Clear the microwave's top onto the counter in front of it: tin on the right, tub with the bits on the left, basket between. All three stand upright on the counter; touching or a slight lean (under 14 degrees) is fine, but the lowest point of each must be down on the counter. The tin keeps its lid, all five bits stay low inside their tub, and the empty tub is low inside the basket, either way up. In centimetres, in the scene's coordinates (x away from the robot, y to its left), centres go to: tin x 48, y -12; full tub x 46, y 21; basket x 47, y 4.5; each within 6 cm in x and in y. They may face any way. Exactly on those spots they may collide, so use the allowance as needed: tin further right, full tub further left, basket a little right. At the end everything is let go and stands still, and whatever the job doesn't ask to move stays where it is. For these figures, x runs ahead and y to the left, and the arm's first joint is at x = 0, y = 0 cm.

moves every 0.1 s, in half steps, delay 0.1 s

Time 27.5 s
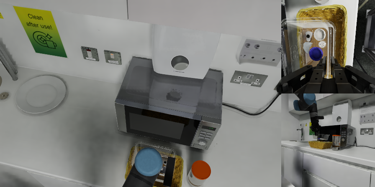C552 R504724328505597522478523405009

R349494521
R325492522
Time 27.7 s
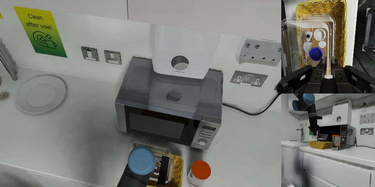C552 R498723329505597523478523405009

R309492525
R301492523
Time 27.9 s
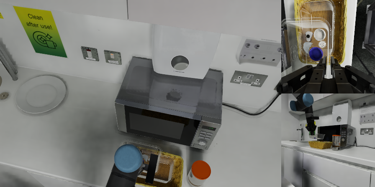C552 R488723330505597523478523405009

R301502523
R301512523
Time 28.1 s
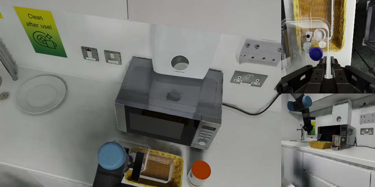C552 R476722332505597523478523405009

R338552518500498500491
R372588514
